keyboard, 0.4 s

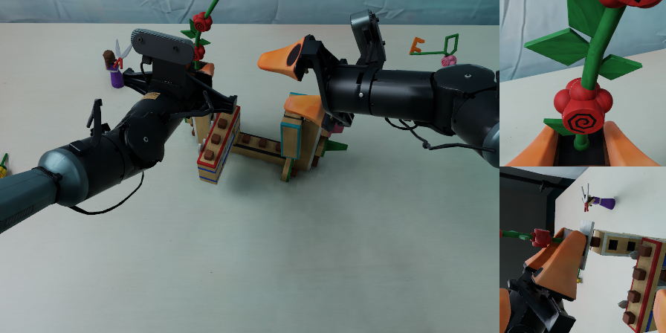R 59 461 384, -82 40 41, 45 90 0, 97. L -68 501 443, 27 38 88, 95 0 -30, 31. Camera 706, 2 88 48, 100 -2 0

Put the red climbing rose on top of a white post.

L> f5 x31
